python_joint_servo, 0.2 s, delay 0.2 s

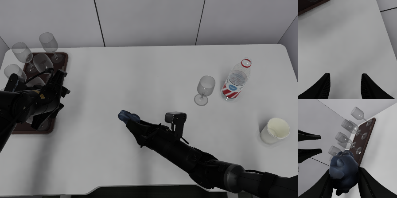R joints 53 93 -34 2 -42 54, 262 42 223, 60 78 -18, 37 -47 -81, 28. L joints -11 73 -60 -2 47 -68, 331 244 247, 54 -13 -83, 70 -48 53, 37. Camera -4 1 866, 47 0 -88, 0 -100 0
right.servo_j([0.929, 1.623, -0.599, 0.027, -0.738, 0.940])
right.gripper.move(0.028)
left.servo_j([-0.185, 1.282, -1.055, -0.034, 0.822, -1.187])
left.gripper.move(0.037)

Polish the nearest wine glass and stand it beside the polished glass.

right.servo_j([0.902, 1.542, -0.770, 0.040, -0.315, 0.581])
right.gripper.move(0.000)
left.servo_j([0.068, 1.172, -0.803, 0.469, 0.394, -1.223])
left.gripper.move(0.036)
